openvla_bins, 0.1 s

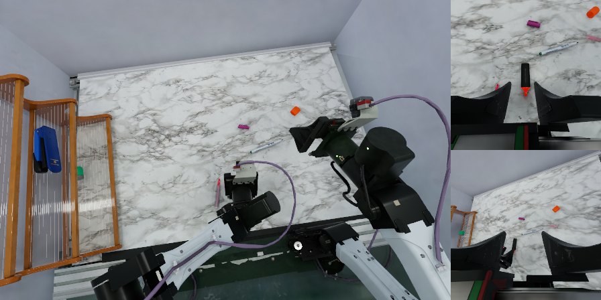R 215 -53 554, -33 -71 62, 92 -7 39, 85. L 47 91 717, -4 -68 73, 100 -7 -1, 53. Camera 766, 0 -27 -96

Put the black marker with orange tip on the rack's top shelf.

128 128 128 128 128 128 255 128 128 128 128 128 128 155
